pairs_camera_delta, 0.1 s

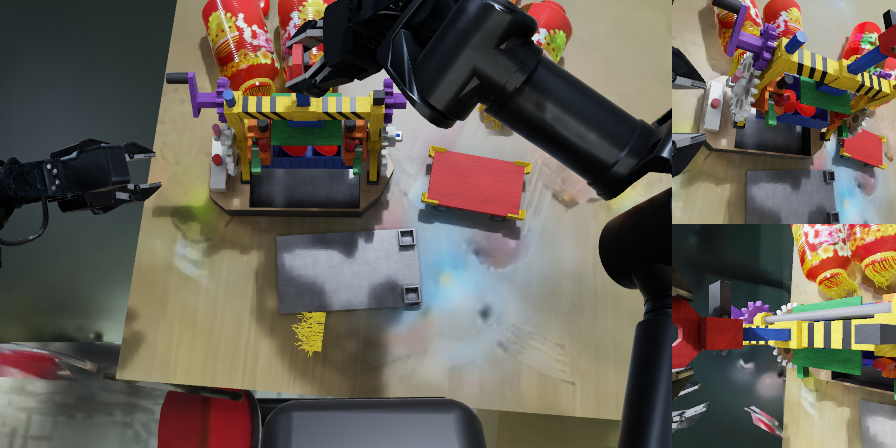R -47 -200 852, -69 17 70, 0 97 -24, 50. L -260 -71 914, 55 -15 82, 17 98 6, 35. Camera 1162, 0 -24 -97

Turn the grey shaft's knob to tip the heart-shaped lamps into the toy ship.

R: position x=+0 y=+0 z=+0 grip=-43 | L: position x=-2 y=-36 z=+5 rotation rx=+3.3 ry=-0.9 rz=+2.2 grip=+1
